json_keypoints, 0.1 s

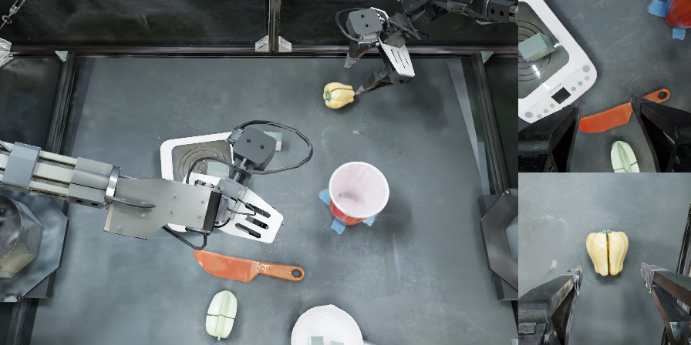R 319 -160 72, -14 52 -84, 97 26 -1, 59. L 25 49 132, 31 -19 -93, -45 -89 3, 47. Camera -200 22 823, 39 0 -92, 1 -100 0
{"right": {"points": [336.8, -222.7, 172.7, 281.3, -170.2, 72.1, 357.7, -149.9, 71.6]}, "left": {"points": [-11.9, 72.0, 243.4, 10.3, 19.7, 132.6, 40.2, 79.1, 130.5]}}

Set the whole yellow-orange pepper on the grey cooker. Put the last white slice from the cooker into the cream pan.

{"right": {"points": [333.7, -218.8, 172.9, 276.9, -166.9, 72.5, 353.9, -145.6, 71.7]}, "left": {"points": [46.2, 96.5, 245.6, 82.7, 58.8, 132.8, 91.3, 124.5, 133.0]}}
